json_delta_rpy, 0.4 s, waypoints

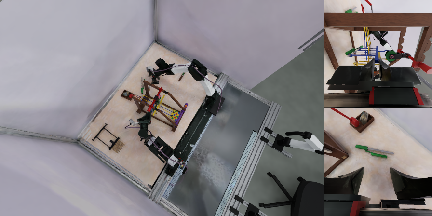R 549 -178 45, 57 66 -49, 74 -67 -4, 85. L 368 97 153, 55 -83 0, -1 -1 100, 12. Camera 128 300 1298, 15 -24 -96, -84 -54 1

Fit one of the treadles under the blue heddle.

{"right": {"position": {"x": 18.3, "y": 8.0, "z": 2.0}, "rotation": {"roll": -1.1, "pitch": -1.2, "yaw": -9.1}, "grip": 0.97}, "left": {"position": {"x": -5.3, "y": -0.3, "z": -6.9}, "rotation": {"roll": 0.4, "pitch": 0.2, "yaw": 0.0}, "grip": 0.00}}
